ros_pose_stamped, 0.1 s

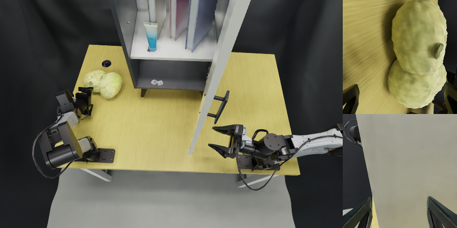R 21 -134 291, 25 97 0, 97 -25 0, 66. L 290 456 75, 80 -13 -58, 56 -19 81, 98. Camera -232 18 997, 43 1 -90, 4 -100 1
right_pose: {position: {x: 0.0211, y: -0.1339, z: 0.2913}, orientation: {x: -0.558, y: -0.433, z: -0.558, w: 0.435}}
right_gripper: {position: 0.0658}
left_pose: {position: {x: 0.2899, y: 0.4560, z: 0.0751}, orientation: {x: 0.703, y: 0.545, z: 0.313, w: 0.332}}
left_gripper: {position: 0.0982}

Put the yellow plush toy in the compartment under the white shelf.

right_pose: {position: {x: 0.0211, y: -0.1339, z: 0.2915}, orientation: {x: -0.558, y: -0.432, z: -0.558, w: 0.435}}
right_gripper: {position: 0.0657}
left_pose: {position: {x: 0.3065, y: 0.4635, z: 0.0995}, orientation: {x: 0.629, y: 0.564, z: 0.351, w: 0.403}}
